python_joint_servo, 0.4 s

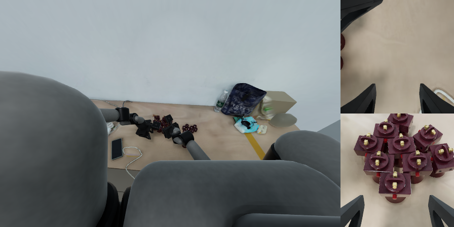R joints 18 6 -34 -110 -11 41 -4, 489 79 101, 66 44 -61, 55 -84 -1, 65. L joints -53 58 -80 -96 5 5 -47, 409 184 139, -7 -33 -94, -98 22 0, 44. Torso joints 708. Base. Camera 62 60 702, 69 0 -72, 0 -100 0
right.servo_j([0.306, 0.102, -0.590, -1.920, -0.192, 0.723, -0.065])
right.gripper.move(0.065)
left.servo_j([-0.925, 1.017, -1.392, -1.676, 0.081, 0.087, -0.826])
left.gripper.move(0.044)
torso.move(0.708)
base.move(0.000, 0.000, 0.000)

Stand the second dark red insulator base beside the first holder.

right.servo_j([0.279, 0.027, -0.596, -1.837, -0.204, 0.750, -0.045])
right.gripper.move(0.066)
left.servo_j([-0.921, 1.035, -1.392, -1.681, 0.100, 0.096, -0.814])
left.gripper.move(0.045)
